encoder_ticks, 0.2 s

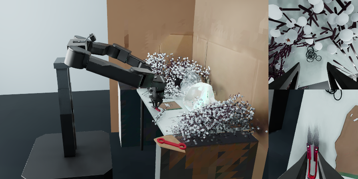R joints -70 9 89 -40 -26 69 26, 527 -59 18, -5 16 -99, 94 34 1, 18. L joints 69 -38 -95 60 87 7 -63, 545 314 36, 6 -1 -100, -27 -96 -1, 52. Camera 138 -1757 787, 13 93 -34, 99 -13 0
1255,2147,3058,1598,1753,2835,2343,18,2839,1616,967,2729,3041,2132,1332,52

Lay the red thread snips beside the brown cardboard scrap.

1257,2146,3060,1602,1754,2836,2336,14,2835,1620,968,2717,3042,2121,1339,53
